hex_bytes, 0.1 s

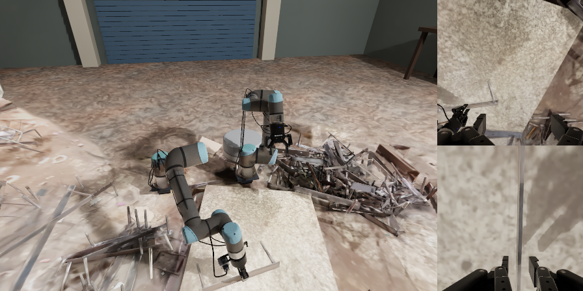R 113 1112 634, 20 98 -3, -33 10 94, 31. L 324 720 1069, 8 88 -48, 99 -1 15, 88. Camera 1206, 0 53 85, 100 0 0

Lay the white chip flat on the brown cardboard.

8DA8837477CF80C74CA3C800800800800800800000
